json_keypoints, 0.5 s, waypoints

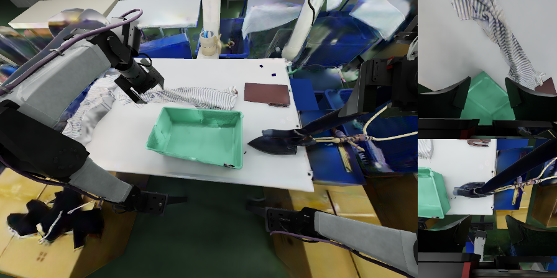R 280 -345 294, 45 0 -90, 3 -100 2, 87. L 416 298 176, 41 25 -88, 74 -65 16, 87. Camera 52 -8 567, 41 10 -91, 12 -99 -6
{"right": {"points": [226.6, -344.7, 401.9, 278.7, -291.6, 293.6, 281.4, -398.6, 295.4]}, "left": {"points": [366.0, 268.0, 281.4, 455.1, 263.1, 184.9, 375.9, 333.0, 167.6]}}

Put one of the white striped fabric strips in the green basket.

{"left": {"points": [426.3, 247.0, 252.9, 519.4, 268.7, 162.8, 423.7, 308.8, 137.0]}}
